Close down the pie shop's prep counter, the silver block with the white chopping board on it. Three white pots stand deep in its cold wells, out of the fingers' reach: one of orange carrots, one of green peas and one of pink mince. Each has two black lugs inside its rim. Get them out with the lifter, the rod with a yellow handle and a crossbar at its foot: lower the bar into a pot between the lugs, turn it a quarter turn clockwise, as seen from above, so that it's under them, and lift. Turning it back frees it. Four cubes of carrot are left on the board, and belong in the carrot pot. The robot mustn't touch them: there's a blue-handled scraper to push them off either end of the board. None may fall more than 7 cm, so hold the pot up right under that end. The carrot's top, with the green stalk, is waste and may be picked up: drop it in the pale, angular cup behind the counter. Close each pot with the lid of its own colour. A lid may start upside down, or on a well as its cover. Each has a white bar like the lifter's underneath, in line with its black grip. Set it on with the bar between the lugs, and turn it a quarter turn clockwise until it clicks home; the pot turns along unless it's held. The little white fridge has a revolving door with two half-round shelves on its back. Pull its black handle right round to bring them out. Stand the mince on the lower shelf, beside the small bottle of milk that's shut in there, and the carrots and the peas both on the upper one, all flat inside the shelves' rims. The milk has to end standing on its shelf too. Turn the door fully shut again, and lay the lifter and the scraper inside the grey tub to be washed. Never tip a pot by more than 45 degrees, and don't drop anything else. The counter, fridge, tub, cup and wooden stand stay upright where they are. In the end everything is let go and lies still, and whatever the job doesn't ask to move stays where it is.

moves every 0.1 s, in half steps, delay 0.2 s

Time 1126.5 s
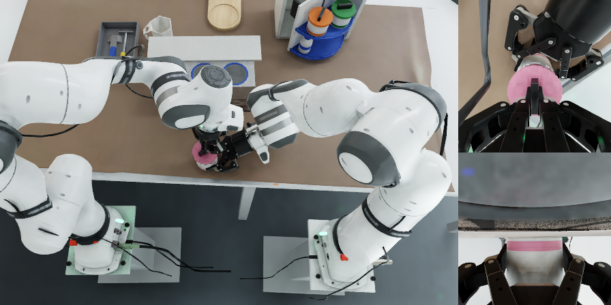C568 R481772349412541475527499404070e575645315 L485754350488599489568500426011e389641318

L498504500
L498508500
L498516498
L498522500
L500530500
L504536502
L508534504
L510532507
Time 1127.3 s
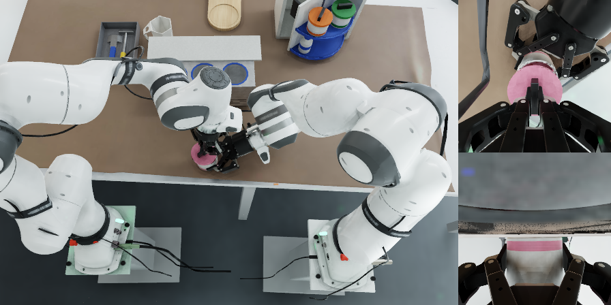C568 R481772349412541475527499404070e576645315 L484756350488599488568500426011e389641318

L515526511
L519520515
L523516521
L529514524
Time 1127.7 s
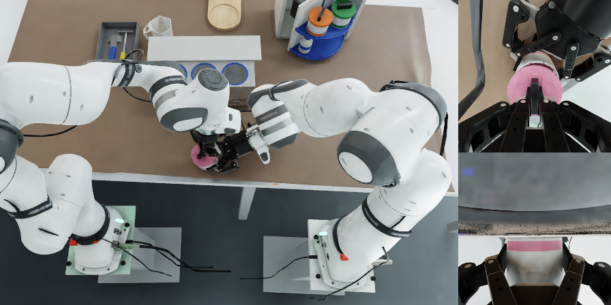C568 R481772349412541475527499404070e576645315 L483758349489599487568498427011e390641318

L530514526508502500490
L530516526510502497490
L523520519514504493490
L517524515516508491490
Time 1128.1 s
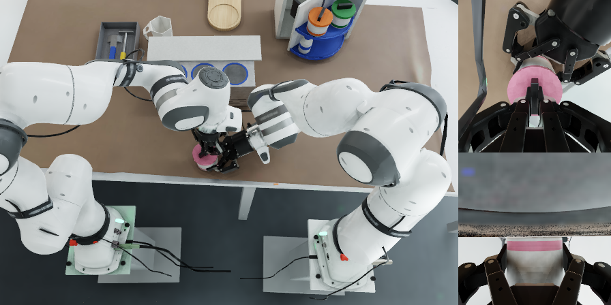C568 R481772349412541475527499404070e575645315 L485758351490599487568498427011e391641318

L509526510519514489490
L502524506519520487490
L500520506517518487490
L498520502515526485490
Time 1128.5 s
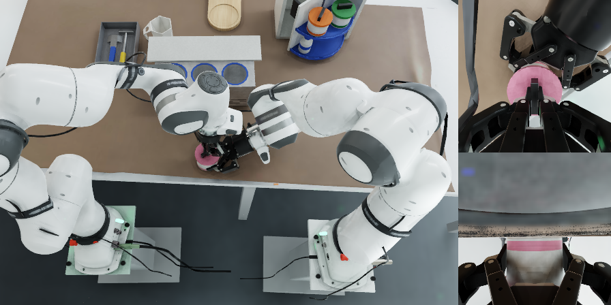C568 R481772349412540475527499404070e575645315 L486760351493599491565498424011e391641318

L496522500513536487490
L496522500511536489490
L494520500510532491490e480504509
L494520502508522496490e488504509
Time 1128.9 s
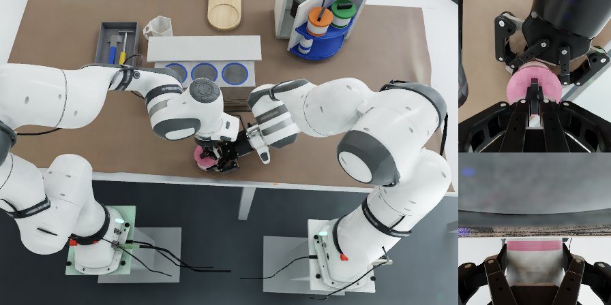C568 R481772349412540475527499404070e575645315 L486761350497600496555498416011e386641318

L494520504508514498490
L494520504506508500490
L494520504506506500490
L494520504506506500490
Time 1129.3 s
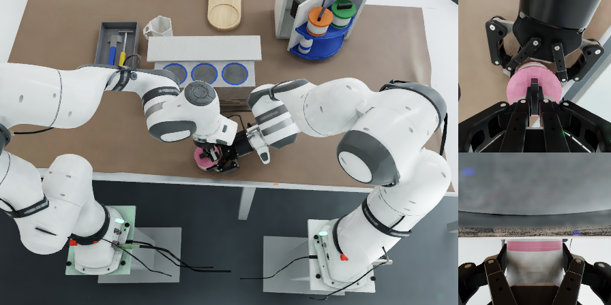C568 R481772349412540475527499404070e575645315 L486761350500600497547498412011e384642319

L494520504506506500490
L494520504504504500490
L494520504
L494520504
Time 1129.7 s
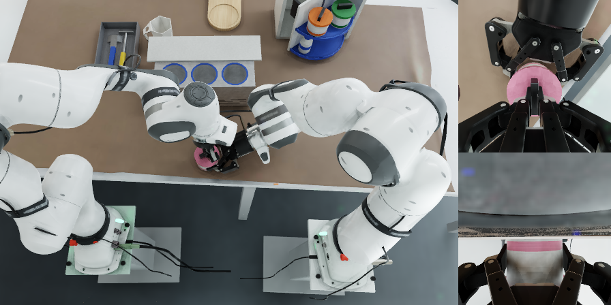C568 R481772349412540475527499404070e575645315 L486761350500600498546498411011e383642320

L494520504
L494520504
L494520504
L494520504
L494520504504510502490
L494520504504516502490
L494520504504532502490
L494520502504544502490
L494518502504556502490
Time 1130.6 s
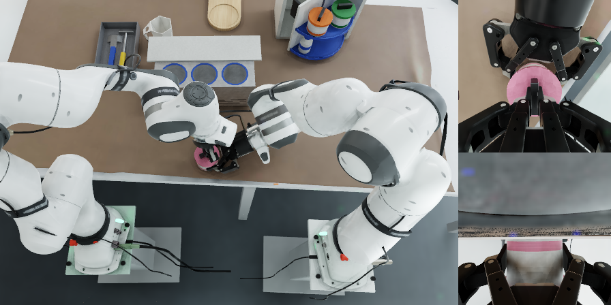C568 R481772349412540475527499404070e575645315 L486761350501600498543498410011e383642320

L494518502504562502490
L494518502504572502490
L494516502504580502490
L494516500504588502490e490512537
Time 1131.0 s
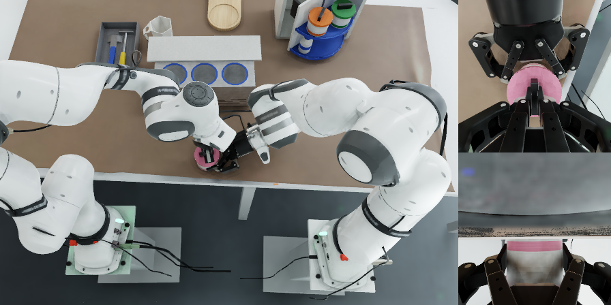C568 R481772349412540475527499404070e575645315 L486761350501600498515498401011e382643322

L494514502504594502490e488514541
L494512500504592502490
L494510502504588502490
L494510502504578502490
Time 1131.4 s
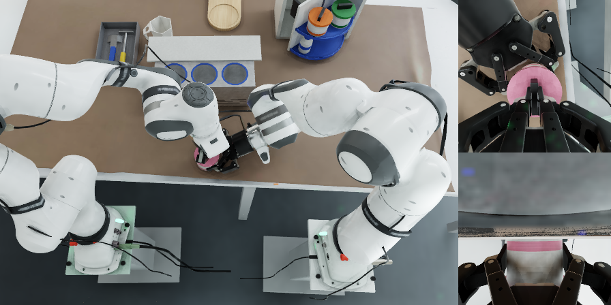C568 R481772349412540475527499404070e575645315 L486761350501600498476499403011e380644326

L494508502504570504490
L494506504504566504490
L494506504504562504490
L496506504504550504490e494514528
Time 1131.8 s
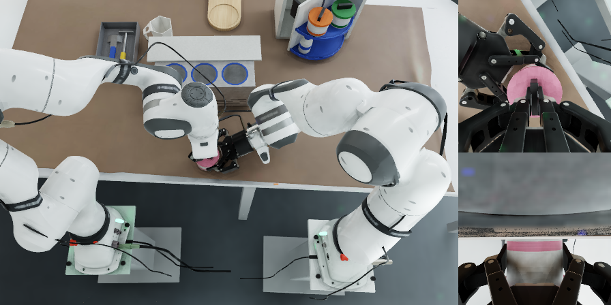C568 R481772349412540475527499404070e575645315 L486761349502600498438499422011e377646330

L494504504504538504490e493512526
L496504504504522502490
L496504504504514502490
L496504506504508502490
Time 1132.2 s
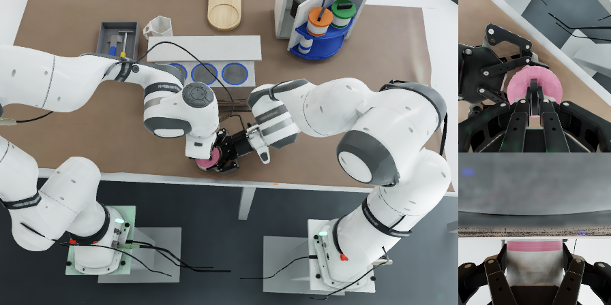C568 R481772349412540475527499404070e575645315 L486761349501600498418500442011e376648334

L496504504504508502490
L496504504504508502490
L496504504504508502490
L496504506504508502490
L496504506502506502490
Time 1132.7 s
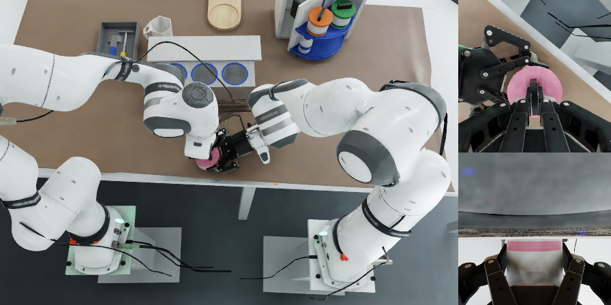C568 R481772349412540475527499404070e575645315 L486761349501600498417500444011e376648335

L496504506502506502490
L496504506502506502490
L496504506502506502490
L496504506502506502490
L496504506502506502490
L496504504504506502520
L496504504504506502520
L496504504504506502520
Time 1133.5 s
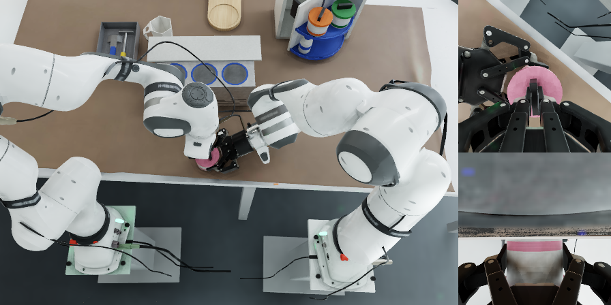C568 R481772349412540475527499404070e575645315 L486761349501600498417500444011e375649335

L496504504502502502510
L496504504
R504502502 L496504504
R504502502 L496504504
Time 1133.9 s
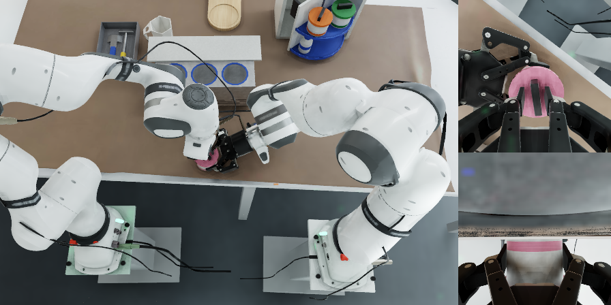C568 R481772349412540474528499404070e575645315 L486761349501600499415500447031e375649335

R504502502 L496504504
R504502502 L496504504
R504502502 L496504504
R504502502 L496504504
R504502502 L496488504
R504502502 L496472504
R504502502 L490438509
R504502502 L487406513
R504498502 L458386534502496496530
R502494502 L425382554502496494530
R504484502 L382396577500496492530
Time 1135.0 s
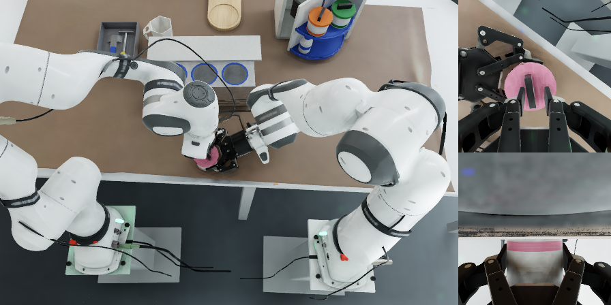C568 R481772349412540474528499404070e575645315 L483758349497600499415497448031e373650336

R504474502 L353410588497496490516e318598476
R504462502 L348424583497496488500e328606468
R504452500 L358434570499496488500
R504440500 L394448546501496488500
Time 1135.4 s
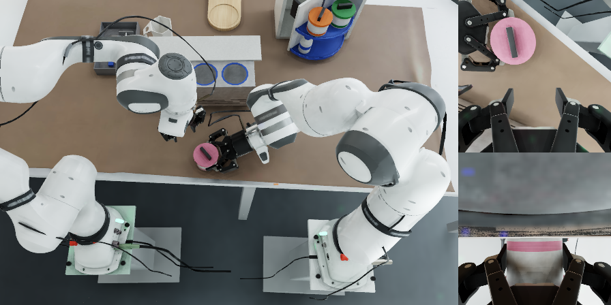C568 R481772349412540474528499404070e575645315 L469745359494600500415495448061e357656334

R506428498 L426458530503498490500
R518420507500506504490 L461468516506498494500
R533418516500510504490 L484476509506498496500
R564426532500520504490 L496478504508498498500
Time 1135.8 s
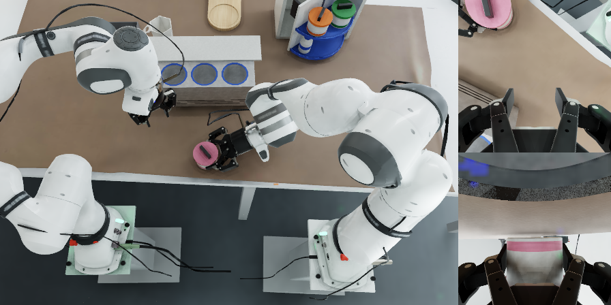C568 R481771350413542475528499404070e576644314 L448739369499600497415497447060e337670329

R593436547498528506490 L498480506508496500500
R622442565498538506490 L498478506508496500500
R636446577498544508490 L496478508506496500500
R641446580499548510490 L496482508506496500500
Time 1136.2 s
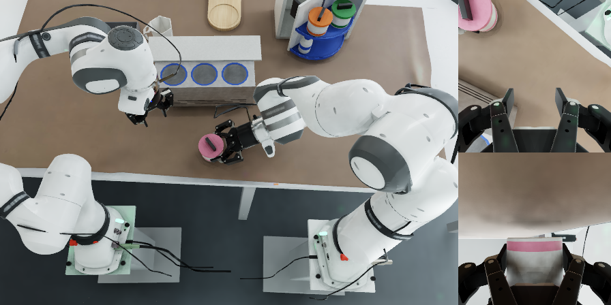C568 R488768357412544483519500402070e581642311 L447738369500600497415498448060e335671329

R637446580501548512490 L494486508504494500500
R633446581503548512490 L496492506
R631448581505548512490 L498496504
R629448583505550512490
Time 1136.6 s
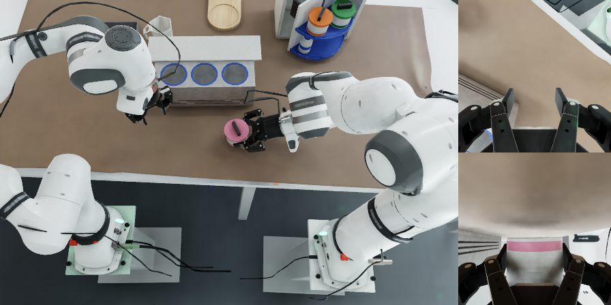C568 R506768370411545499500498400070e588640308 L447736370500600500415500448060e335671327

R629450583507550512490
R623450579507548512490
R619450578507546512490
R619450578509546512490
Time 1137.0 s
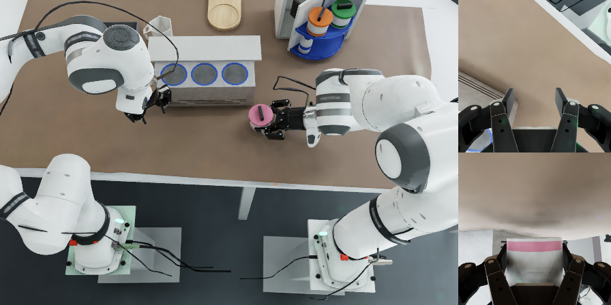C568 R529768386414546523474498404070e594639307 L447736370500600500416500446060e335671326

R621450581509546512490
R625450587509548510490
R625452593509548510490
R621454593511546509490
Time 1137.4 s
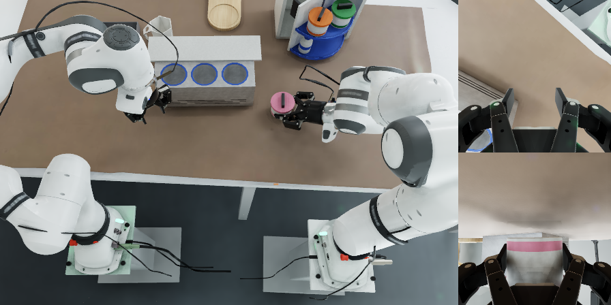C568 R545768397420546539455498411070e597639307 L447736370500600500416500446060e335671326

R617458594509544510490
R620466595508544508490
R624472601508546508490
R626474603508546506490
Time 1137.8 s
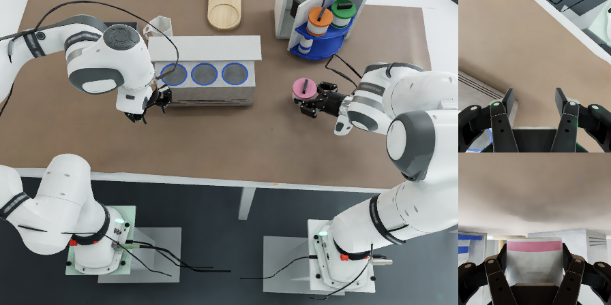C568 R567766412433545559434499425070e599640309 L447735370500600500416500446060e335671327

R628476605508546506490
R626476603506544506490
R622476599508544506490
R614476596508540506490
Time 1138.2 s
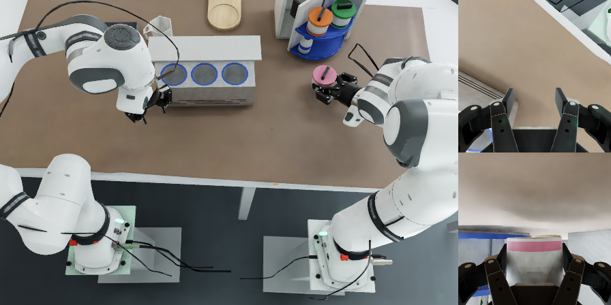C568 R583766424446544572420500440070e599641313 L447735370500600500416500446060e335671327

R603474592508538506490
R579474582506530506490
R556472575506524506490
R531470558506516508490
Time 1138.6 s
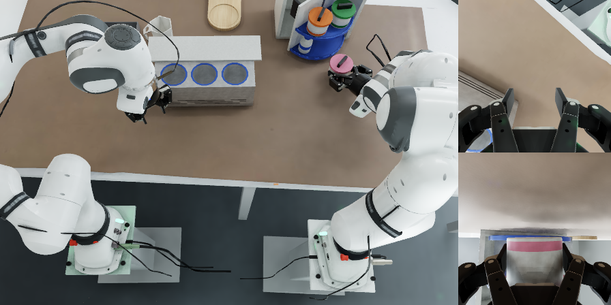C568 R602767438463545582409501458070e599644322 L447736370500600500416500446060e335671327

R517470545507512510490
R508468530507508510490
R503466520507508510490
R503462516507506510490
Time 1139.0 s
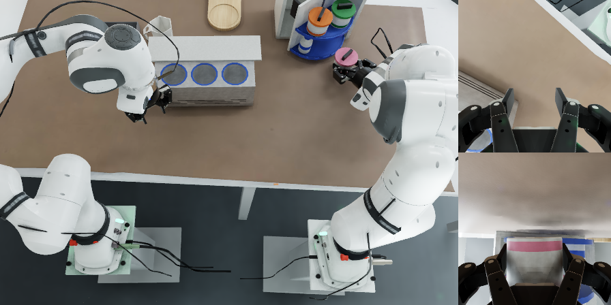C568 R607768445469545584407502464070e597647327 L447736370500600500416500446060e335670327

R503460514509506510490
R503460512509506510490
R503460512507506510490
R500464508506504508490
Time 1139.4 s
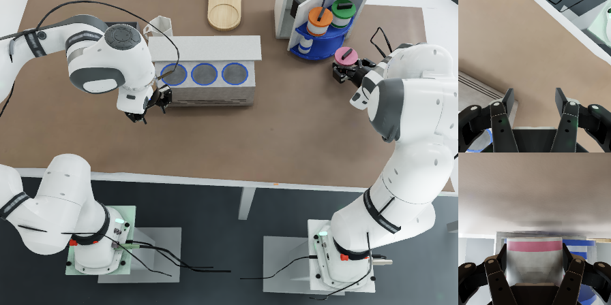C568 R607768446469545584407502464070e597647328 L447736370500600500416500446060e335670327

R500468504506504506490
R500474498506502504490
R500480494
R500488492
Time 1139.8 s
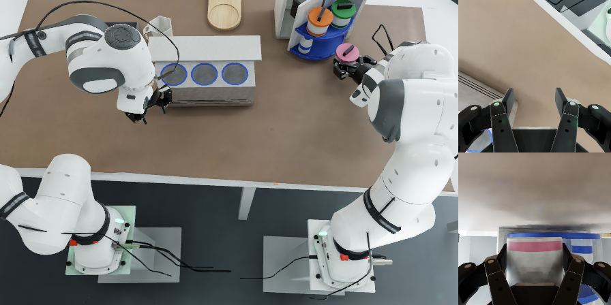C568 R607765448470543585406500467070e597647328 L447736370500600500416500446060e335670327

R499496490
R497502490
R498504492
R498502496
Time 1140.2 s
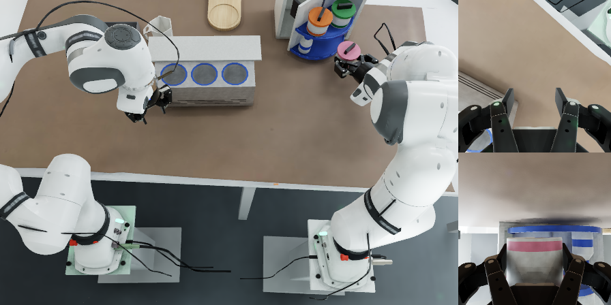C568 R607763448470541586406500467070e598646326 L447736370500600500416500446060e335670327

hold
hold
hold
hold
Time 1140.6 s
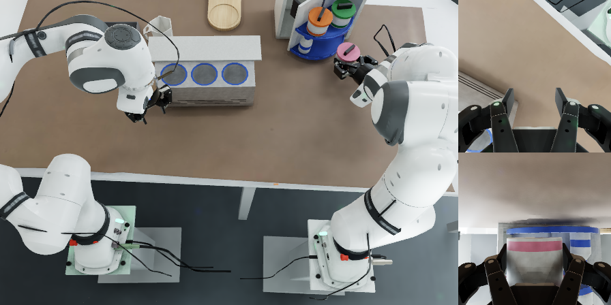C568 R607764447469541586406499467070e598646326 L447736370500600500416500446060e335670327

hold
hold
R500500504
R500500506
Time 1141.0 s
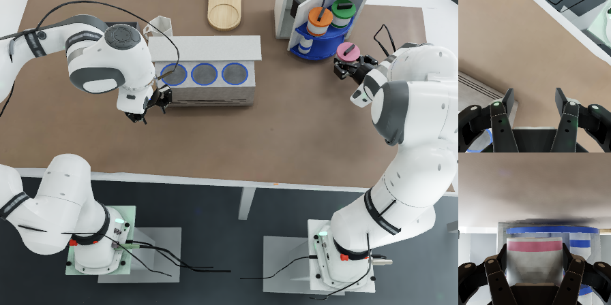C568 R607763447469541586406500466070e598646326 L447736370500600500416500446060e335670327

R497500514
R495500522
R492500533
R492502538
R492508542
R493516546
R496524538494502500490
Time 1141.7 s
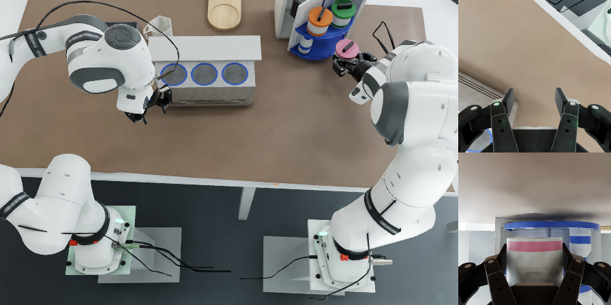C568 R605761450469539587406501466070e598646326 L447736370500600500416500446060e335670327

R496530538492502500490
R498532538492504500490
R498532536492504502490
R496530536492504502490
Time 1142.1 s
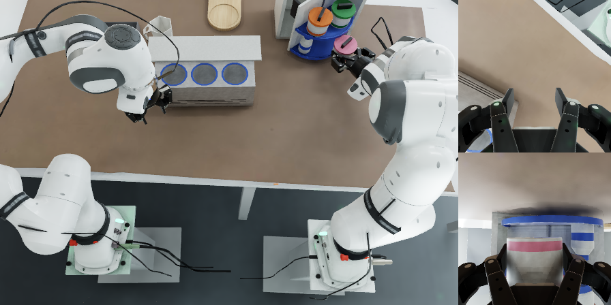C568 R604760453468538587406501465070e597647327 L447736370500600500416500446060e335670327

R496530536492504500490
R496530536492504500490
R496528534492502500490
R496530532492502500490
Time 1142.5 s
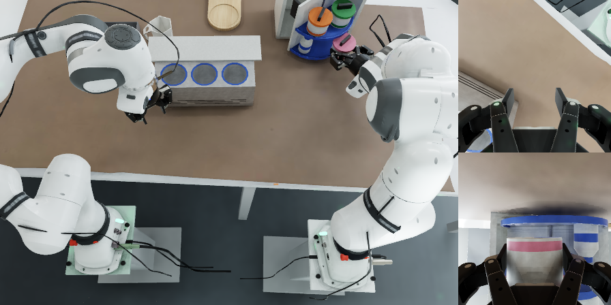C568 R603760456469538587406501466070e597648329 L447736370500600500416500446060e335670327

R497530526490502503490
R499530522490502503490
R499528518490502501490
R499528516492502500490
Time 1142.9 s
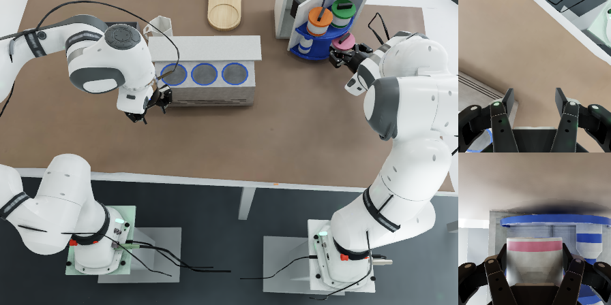C568 R603760458469538587406501466070e596648330 L447736370500600500416500446060e335670327

R499528516492502500490
R497528516492502500490
R497524514492502500490
R497518512
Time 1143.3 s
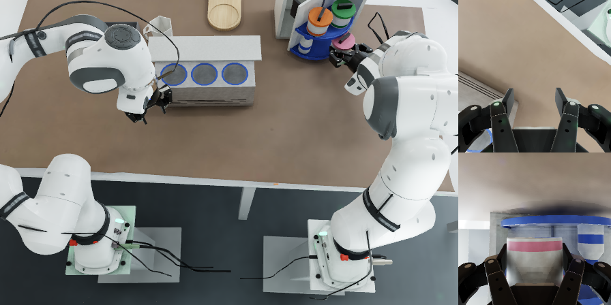C568 R603761458469538587406501466070e596649331 L447736370500600500416500446060e335670327

R498510506
hold
R504498498
R506494496
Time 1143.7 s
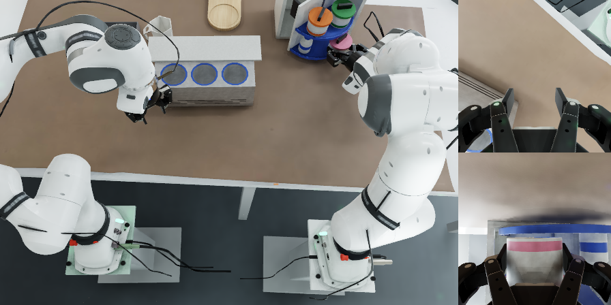C568 R602764460469541586406499467070e595651334 L447736370500600500416500446060e335670327

R504494496
R502494496
R498494496
R496494496
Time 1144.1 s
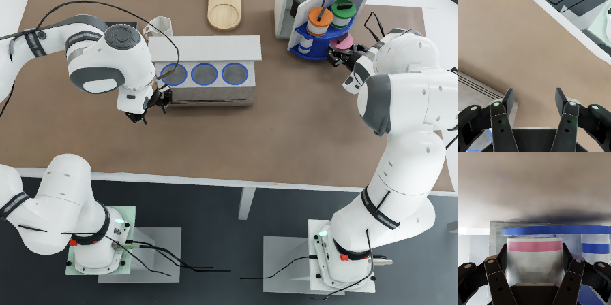C568 R603765461470542586406499467070e594651334 L447736370500600500416500446060e335670327

R496494496
R498494496
R500494496
R500494496
R500494496
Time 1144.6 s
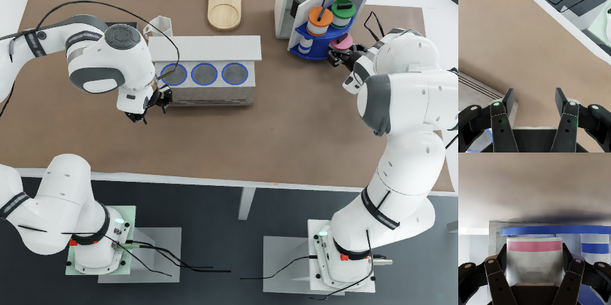C568 R603765461470542586406499467070e594651334 L447736370500600500416500446060e335670327

R498496496
R498498494
R500500494
R500502494
R500500496
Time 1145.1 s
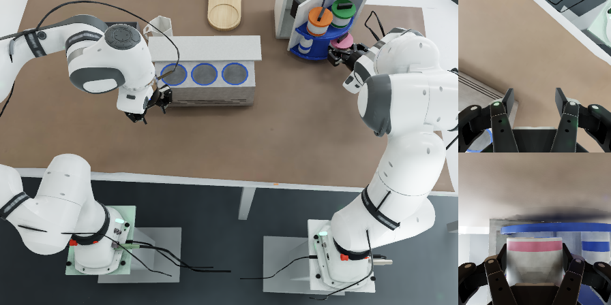C568 R603764461470541586406499467070e594651334 L447736370500600500416500446060e335670327

hold
hold
hold
hold
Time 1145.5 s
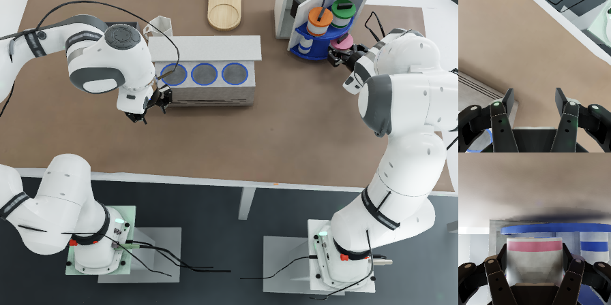C568 R603764460470541586406499467070e595650334 L447736370500600500416500446060e335670327

hold
R498502504
R496500508
R493500518
R490500529
R486502541
R485504551
R485512555
R485520557
R485528559
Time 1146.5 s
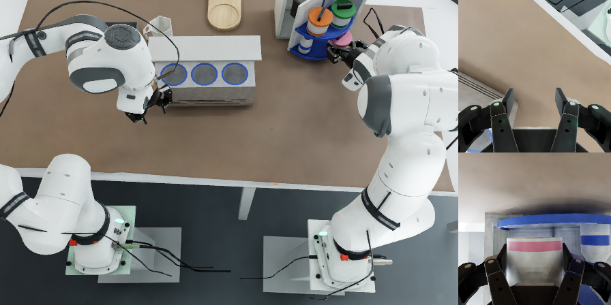C568 R601761462469540586406499467070e594650334 L447736370500600500416500446060e335670327

R485530559
R489536555
R493540546
R496544536
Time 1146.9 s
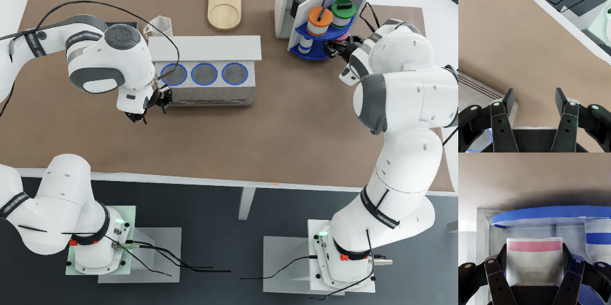C568 R599761468468540586406499466070e593652336 L447736370500600500416500446060e335670327

R500546530
R499540526
R499536524
R499530524
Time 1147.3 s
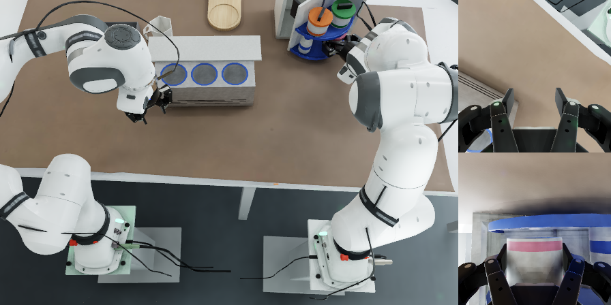C568 R598763470468541586406499466070e592655339 L447736370500600500416500446060e335670327

R499524524
R499522524
R499522524
R499522522
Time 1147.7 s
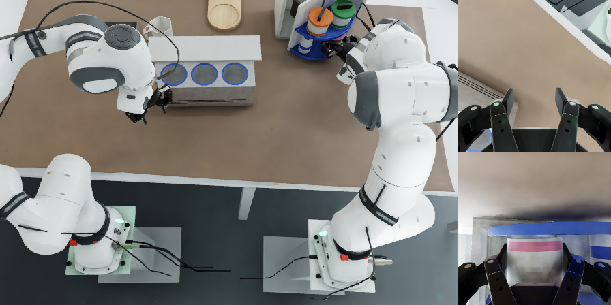C568 R598765470468541585406500465070e592655340 L447736370500600500416500446060e335670327

R499522520
R501516516500502500517
R503508510500502500517
R504506502500500500517
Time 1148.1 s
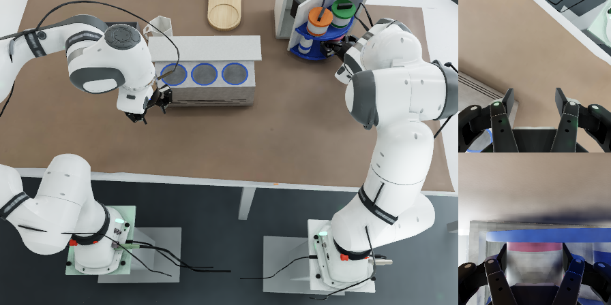C568 R597767472469541586406499466070e591657342 L447736370500600500416500446060e335670327

R506506496500500500514
R506502494
R502498496
R500496496
